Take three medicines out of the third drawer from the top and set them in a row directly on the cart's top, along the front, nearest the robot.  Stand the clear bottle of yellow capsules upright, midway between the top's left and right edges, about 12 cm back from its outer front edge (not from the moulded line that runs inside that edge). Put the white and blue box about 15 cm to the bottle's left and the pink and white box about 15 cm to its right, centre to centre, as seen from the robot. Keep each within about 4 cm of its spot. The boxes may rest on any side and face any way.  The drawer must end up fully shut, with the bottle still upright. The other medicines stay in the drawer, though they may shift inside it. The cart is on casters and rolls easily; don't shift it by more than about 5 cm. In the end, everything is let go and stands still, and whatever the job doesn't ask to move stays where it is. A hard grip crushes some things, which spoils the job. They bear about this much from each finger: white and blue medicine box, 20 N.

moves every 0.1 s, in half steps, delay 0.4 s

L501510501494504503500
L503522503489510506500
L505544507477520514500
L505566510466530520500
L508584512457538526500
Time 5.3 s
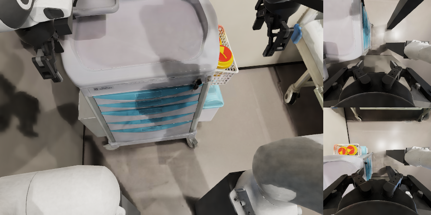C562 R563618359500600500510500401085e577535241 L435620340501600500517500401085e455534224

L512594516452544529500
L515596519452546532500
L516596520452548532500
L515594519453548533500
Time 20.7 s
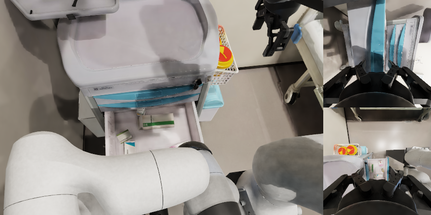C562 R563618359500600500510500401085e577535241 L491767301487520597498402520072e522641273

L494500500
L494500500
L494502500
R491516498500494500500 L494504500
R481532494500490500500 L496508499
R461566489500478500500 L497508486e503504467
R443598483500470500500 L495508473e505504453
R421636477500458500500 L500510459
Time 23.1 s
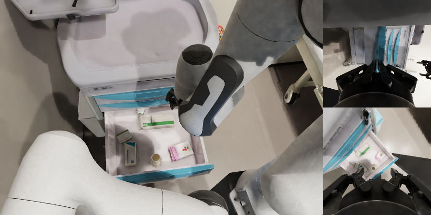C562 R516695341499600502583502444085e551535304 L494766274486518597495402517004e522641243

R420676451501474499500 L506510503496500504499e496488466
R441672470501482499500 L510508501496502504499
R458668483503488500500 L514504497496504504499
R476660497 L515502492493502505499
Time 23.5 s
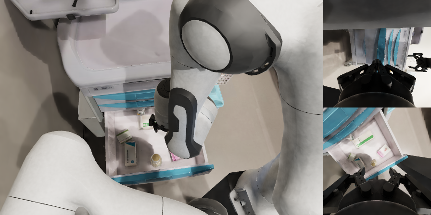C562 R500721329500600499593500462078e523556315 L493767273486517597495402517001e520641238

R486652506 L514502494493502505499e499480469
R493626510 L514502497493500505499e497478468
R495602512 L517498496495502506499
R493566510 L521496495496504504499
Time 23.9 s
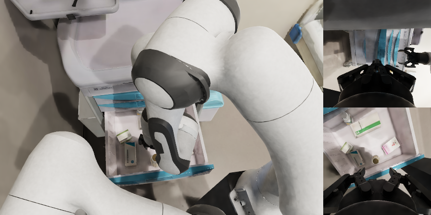C562 R493740324501600499596499471078e509575315 L493768274486517598495401516001e520641236

R492538509 L518496492494504503499
R492520506 L515498495493502505499
R493510505 L514498497493500505499
R496508502 L514496497493500505499
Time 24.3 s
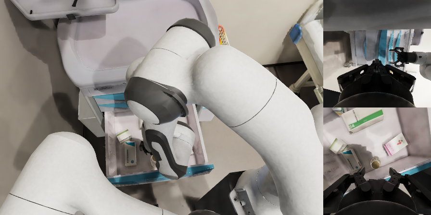C562 R493757324501600499596499472078e503592317 L493768274486517597496401516001e519641233

R500508500 L514496497493500505499
R501508499 L514496497495500506499
R501508499 L513496498495500506499
R501508499 L513496498495500506499
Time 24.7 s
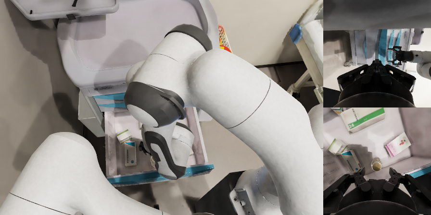C562 R492759325500600500596500472078e503595317 L493769273486517598495401517001e518641232

R501508499 L513496498493500505499
R501508499 L514496497493500505499
R503508500 L513496495493500505499
R501506501 L513496495496500504499
R500504503 L511496497495500506499
L511496497495502506499
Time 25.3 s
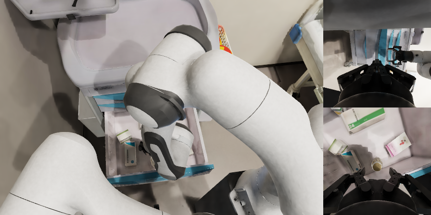C562 R492759325500600500596500471078e503595317 L493769273486517598496401517001e518641232

L514496497493502505499
L514496497494502503499
L514496497494502503499
L514496497494502503499
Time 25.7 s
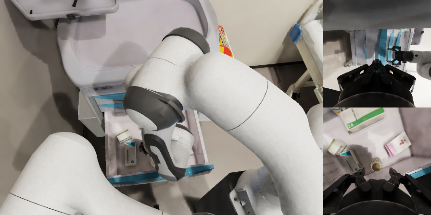C562 R492760325500600501596500471078e502596316 L493769273486517598496401517001e518641232

L514496497494502503499
R501518499 L514496497494502503499
R500536500 L513494498496502504499
R500558500 L508494500
R499574499 L501492499
R499582499 L494494500
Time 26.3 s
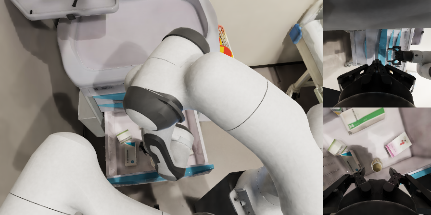C562 R492760325500600501596500471078e502597316 L493769273486518597496402517001e519641232

R496582499 L493494502
R493568499 L493494502
R490554499 L493496502
R489532498 L493496502
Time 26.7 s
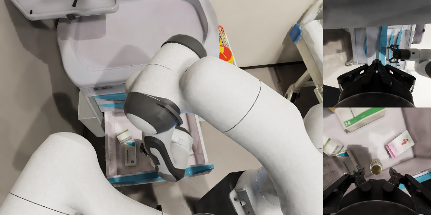C562 R493767325501600501596499471078e502603316 L496769273487519597497402518001e519640231

R487514499 L493496502
R489502498 L493496502
R489498498 L493494502
R490496496 L496494502
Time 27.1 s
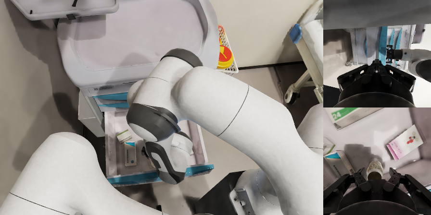C562 R493777325501600501596499471078e501612317 L495769273487519597497402518001e519640231

R491496495 L499496501
R491496495
R491496495
R491496495
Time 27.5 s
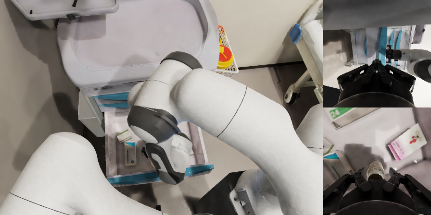C562 R493778326501600501596500471078e502614316 L495769273487519597497402519001e519640231

R491496495
R494496495
R494496495
R496496496
R497496497
R499496499
R499496499
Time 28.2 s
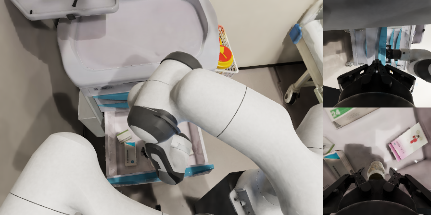C562 R492778325500600501596500471078e502614316 L495768273486519597498402519001e519639231

R497496500
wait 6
R500496500497500500460
R501496501497500500460
R501496501499500499460
R503498500499500499460
